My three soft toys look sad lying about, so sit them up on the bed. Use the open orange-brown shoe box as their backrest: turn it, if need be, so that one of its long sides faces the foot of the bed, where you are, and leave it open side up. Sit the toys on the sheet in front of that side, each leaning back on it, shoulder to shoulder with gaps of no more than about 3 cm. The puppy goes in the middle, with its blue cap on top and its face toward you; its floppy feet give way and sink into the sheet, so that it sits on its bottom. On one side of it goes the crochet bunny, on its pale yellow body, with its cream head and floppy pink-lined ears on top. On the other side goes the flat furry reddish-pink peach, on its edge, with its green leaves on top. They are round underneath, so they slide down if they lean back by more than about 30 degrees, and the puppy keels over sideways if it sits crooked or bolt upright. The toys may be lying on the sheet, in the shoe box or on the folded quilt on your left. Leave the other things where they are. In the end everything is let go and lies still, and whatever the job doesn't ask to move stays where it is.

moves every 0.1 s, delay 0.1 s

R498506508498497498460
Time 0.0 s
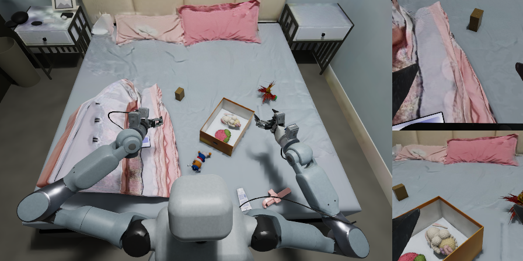C558 R579717415473524593596501528101e637726268 L441716408508557581600498492102e365687290

R495513516495495496460
R496518524492493494460
R495520526490490492468
R499519526489489491480
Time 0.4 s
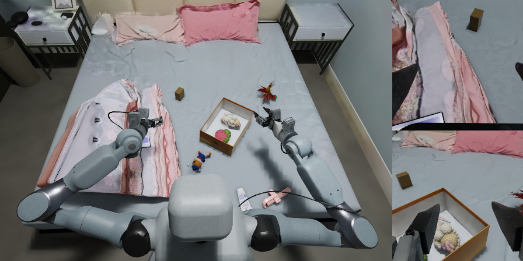C558 R575722421465534588593498538055e640713274 L441716408508557581600498492102e365687290

R501518524489490491490
R502518523489491491500
R500518522489490491500
R501516522489490492500
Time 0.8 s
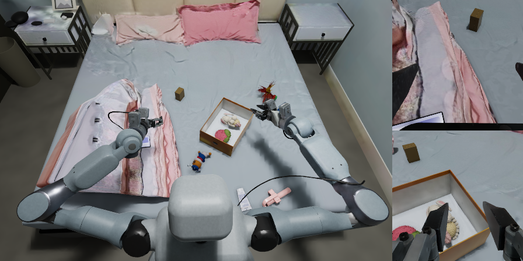C558 R572729429457551574584494553041e637687289 L441716408508557581600498492102e365687290

R502516522489490492500
R502515523490490491500
R501514523490490491500
R500514523490490491500
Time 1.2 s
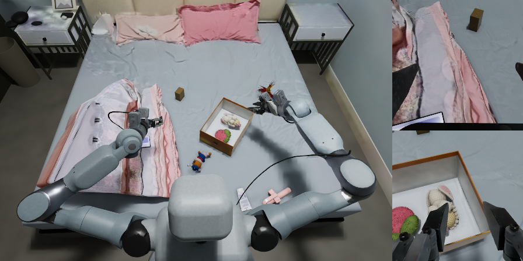C558 R570736436453568557573494568041e626670308 L441716408508557581600498492102e365687290

R500514525490490491500e456481553
R498516526490490491500e452490556
R501517526492491492500
R503513519495495494500
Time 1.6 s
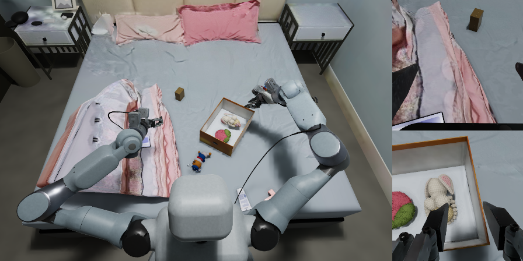C558 R567742444454580538560497580041e609664328 L441716408508557581600498492102e365687290

R503510514497498496500
R498510511498498498500
R497512509498498498500
R497509507498498498500
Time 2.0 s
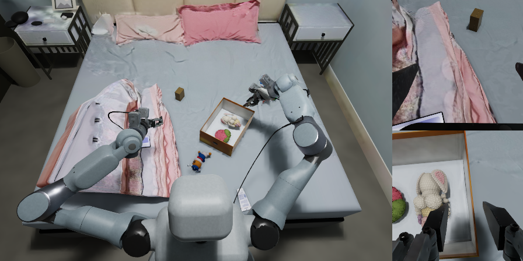C558 R567748449456584531556498583041e600667338 L441716408508557581600498492102e365687290

R497506506
R498505506499499499500
R498505505
R497505505499498499500
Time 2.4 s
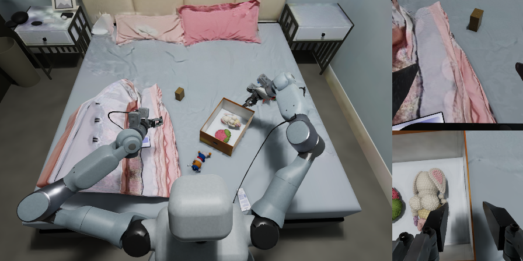C558 R566750452457586529555499584041e597670342 L441716408508557581600498492102e365687290

R497505504
R498503504
R500501502
hold
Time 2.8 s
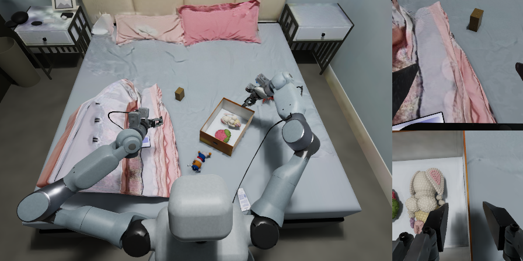C558 R565752453458586527554500584041e594672345 L441716408508557581600498492102e365687290

hold
R498499500
R498499500
hold
hold
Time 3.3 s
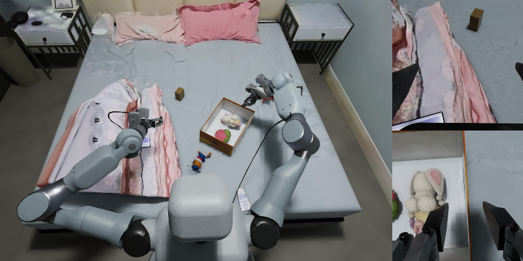C558 R565752453458586527554500584041e594672345 L441716408508557581600498492102e365687290

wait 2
R496508503
R491517507
R489524508
R489525508
R492520507
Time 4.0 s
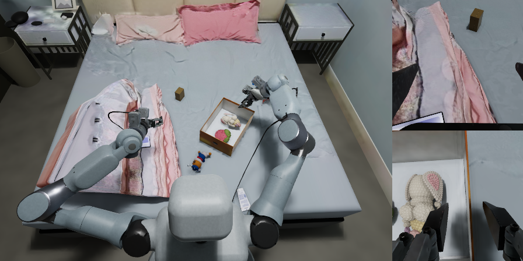C558 R561759455457586527553500585041e592675348 L441716408508557581600498492102e365687290

R494516506
R498508504500500500460
R500503502500500500460
R501500501500500500472
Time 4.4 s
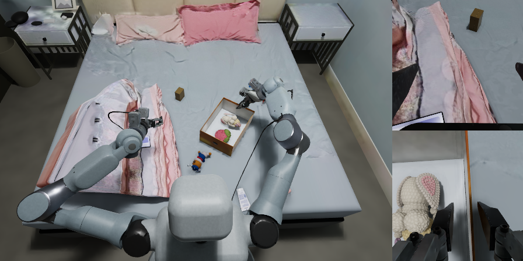C558 R559764457457586527553500585018e590679350 L441716408508557581600498492102e365687290

R500500500500500500492
hold
hold
hold
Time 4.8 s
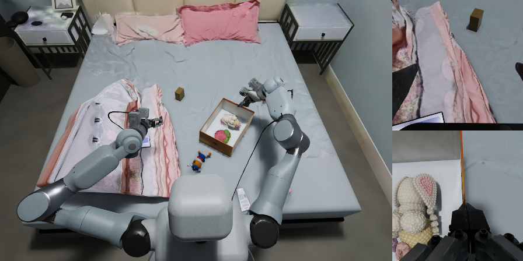C558 R559764457457586527553500585002e590679350 L441716408508557581600498492102e365687290

R502500498500502500499
R505500496500504500499
R510500493500507500499
R514500491500510500499
R517500486499513500499
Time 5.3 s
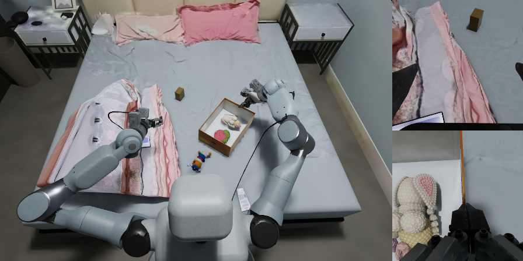C558 R562764456460586531559499580002e594676347 L441716408508557581600498492102e365687290

R518500483499514500499
R517500481500514500499
R516501480500514500499
R515501479499515500499e514480476
